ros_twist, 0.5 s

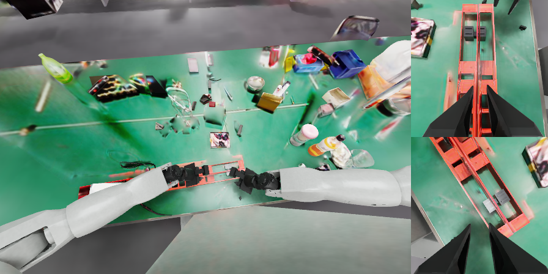R 246 -130 73, 23 36 -90, 85 -53 1, 34. L 294 55 65, 1 -57 -82, -100 -2 0, 25. Base. Head -8 66. Camera 168 50 848, 40 -6 -91, -14 -99 0

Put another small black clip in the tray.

right_twist: {linear: {x: -0.122, y: -0.018, z: 0.002}, angular: {x: 0.00, y: 0.00, z: 0.30}}
right_gripper: {position: 0.034}
left_twist: {linear: {x: 0.000, y: 0.000, z: 0.000}, angular: {x: 0.00, y: 0.00, z: 0.00}}
left_gripper: {position: 0.026}
cmd_vel: {linear: {x: 0.000, y: 0.000}, angular: {z: 0.000}}
head: {pan: 0.00, tilt: 0.00}
